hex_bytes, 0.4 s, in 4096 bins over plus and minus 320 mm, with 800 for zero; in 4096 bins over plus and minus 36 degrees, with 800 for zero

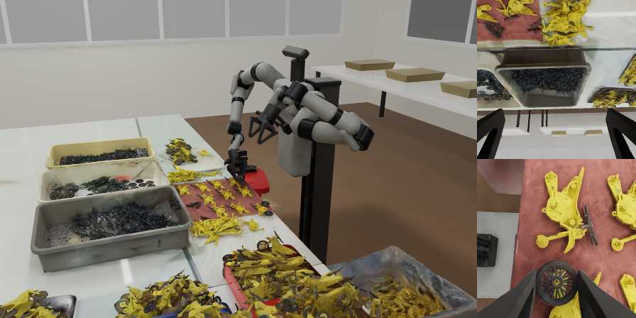R 5 784 1894, 21 78 -60, -93 -3 -36, 37. L 63 488 1567, -52 83 -20, 33 -2 -94, 89. Camera 825, 0 34 94, 100 0 0

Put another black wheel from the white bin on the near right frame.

7FA800803800800800A6280080080080080080001D
